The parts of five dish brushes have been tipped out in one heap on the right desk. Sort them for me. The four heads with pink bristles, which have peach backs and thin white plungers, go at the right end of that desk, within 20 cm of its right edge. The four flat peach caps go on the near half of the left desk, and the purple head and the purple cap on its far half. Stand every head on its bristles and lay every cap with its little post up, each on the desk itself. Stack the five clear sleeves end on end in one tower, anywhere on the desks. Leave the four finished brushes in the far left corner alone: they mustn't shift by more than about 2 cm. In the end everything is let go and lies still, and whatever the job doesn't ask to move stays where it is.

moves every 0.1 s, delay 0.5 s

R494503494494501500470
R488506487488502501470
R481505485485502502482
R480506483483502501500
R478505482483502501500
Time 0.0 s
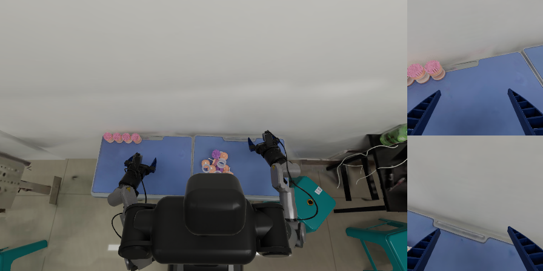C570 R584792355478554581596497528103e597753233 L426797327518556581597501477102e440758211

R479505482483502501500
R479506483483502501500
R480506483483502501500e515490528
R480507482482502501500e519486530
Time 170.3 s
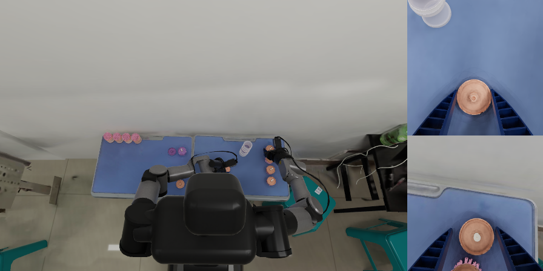C570 R612834350491579561599500515065e612740252 L542839319547587516533500406051e455748285

L499501499
hold
hold
hold
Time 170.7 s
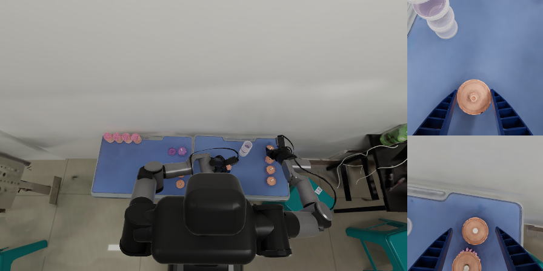C570 R613824348491579561599500515065e617736247 L543829319547587517533500406051e451745288

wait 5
L485501496500501500490
L470501492500502500490
L475503494
L478502493500502500490
L472501491
L463504491500501500490
L465502489500502500490
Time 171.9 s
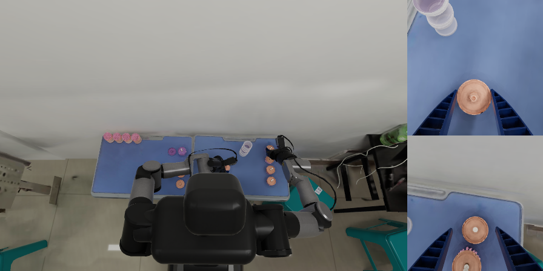C570 R613824348491579561599500515065e617736247 L539829318548587516532500405051e448745289

L465502489
L466502490499502500490
L465503490499502500490
L465502491500502500490
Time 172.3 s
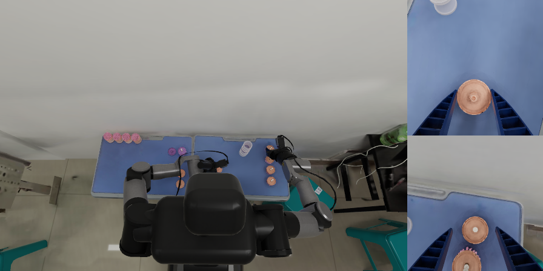C570 R613824348491579561599500515065e617736247 L527830315548586515530501405051e436744287

L465503489
L465502489499502500490
L464503489
L464502491500502500490
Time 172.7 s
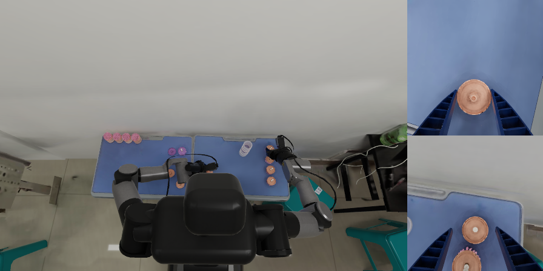C570 R613824348491579561599500515065e617736247 L513831311548586514527500404051e423741284

L465503489
L465503490500502500490
L465503489
L465502490499501501490
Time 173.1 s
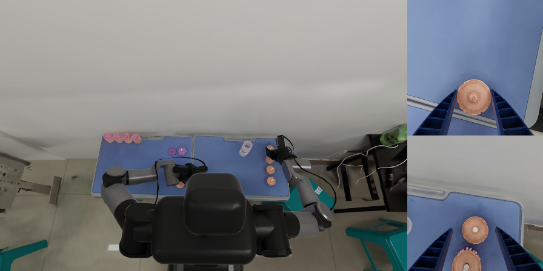C570 R613824348491579561599500515065e617736247 L499831307549586512524500403051e412735280

L465502490499502501490
L465501491
L464502492500502500490
L466503492
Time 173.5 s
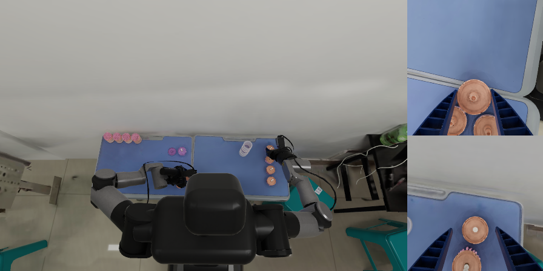C570 R613824348491579561599500515065e617736247 L484832303550586511521501402051e404729276

L469503494500502501490
L478502495
L483505497
L487508497
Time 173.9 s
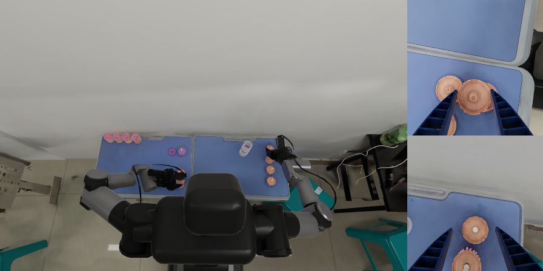C570 R613824348491579561599500515065e617736247 L471833299550586509518500402051e398721274

L489509496
L492507497
L494506497
L497504497
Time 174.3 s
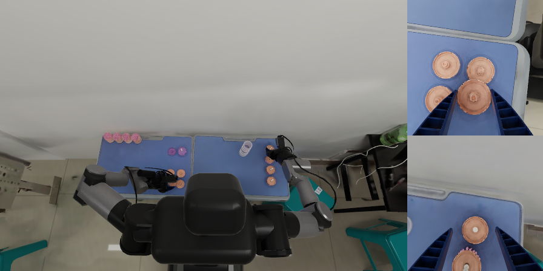C570 R613824348491579561599500515065e617736247 L460834296550586508516500401051e398714278

L499504498
L501506498
L501506498
L501506498
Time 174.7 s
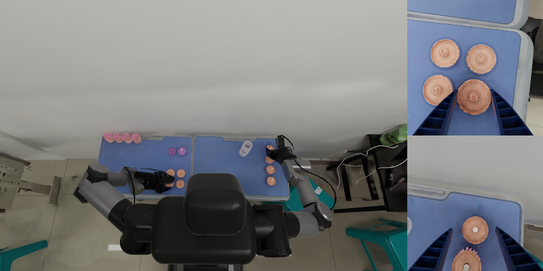C570 R613824348491579561599500515065e617736247 L455837295549586509516501401051e399714279

L501506498
L501504498
L501502498500501500514
L501501498500501500514
